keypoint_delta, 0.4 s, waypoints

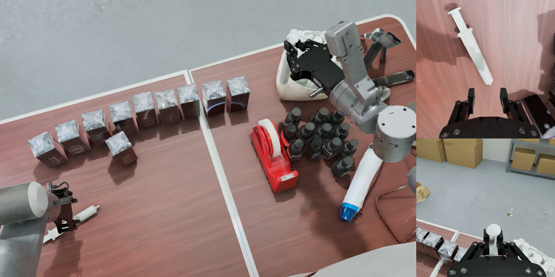R 159 708 431, -51 28 81, 83 -6 55, 10. L -290 925 155, 5 99 12, -21 -11 97, 38. Camera 1012, 0 94 33, 100 0 0

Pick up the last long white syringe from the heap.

R514503507518498514502497502 L492515501478505484504497482
